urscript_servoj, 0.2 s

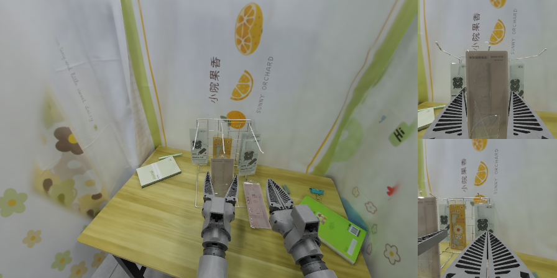R joints -99 -14 -5 -124 5 17 -6, 449 -189 201, 99 11 0, 11 -99 0, 0. L joints 83 -3 30 -106 18 -15 20, 483 -22 194, 99 -14 5, -14 -99 2, 94. Base. Camera 50 28 673, 82 0 -58, 0 -100 0
servoj([-1.7332, -0.2437, -0.0870, -2.1639, 0.0905, 0.2924, -0.1018]) # right
rq_move(255) # right
servoj([1.4565, -0.0445, 0.5184, -1.8458, 0.3203, -0.2690, 0.3576]) # left
rq_move(55) # left
set_base([0.000, 0.000, 0.0000])

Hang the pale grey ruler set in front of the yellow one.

servoj([1.4483, -0.0527, 0.5248, -1.8343, 0.3266, -0.2677, 0.3636]) # left
rq_move(63) # left
set_base([0.000, 0.000, -0.0005])
